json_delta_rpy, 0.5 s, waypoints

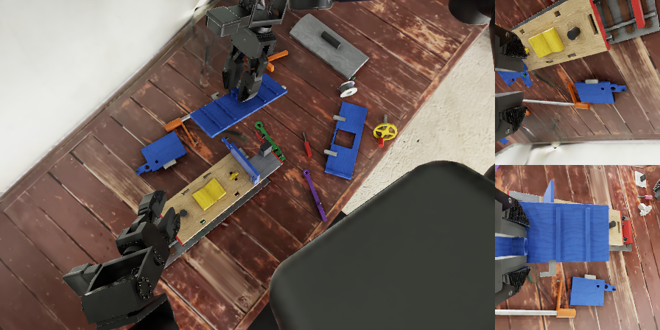R 447 -217 255, -9 54 -84, 98 -11 -18, 22. L 377 86 262, 37 -54 -76, 77 -27 57, 24. Camera 180 48 953, 18 -20 -96, -75 -66 0

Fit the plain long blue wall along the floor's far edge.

{"right": {"position": {"x": 15.7, "y": 181.4, "z": -1.3}, "rotation": {"roll": 8.3, "pitch": 14.2, "yaw": -2.7}, "grip": 0.00}, "left": {"position": {"x": -19.5, "y": -51.8, "z": 12.9}, "rotation": {"roll": 9.4, "pitch": -20.2, "yaw": -14.5}}}
